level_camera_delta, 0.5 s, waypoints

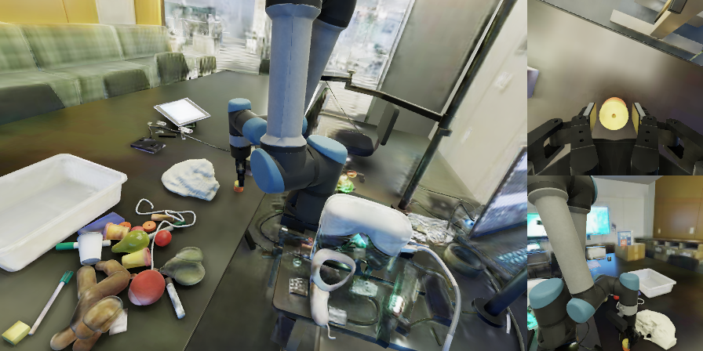R -6 541 824, 12 99 1, 8 0 -100, 42. Camera 592, 8 53 85, 99 -15 0

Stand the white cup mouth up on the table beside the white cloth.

R492423490500500500501
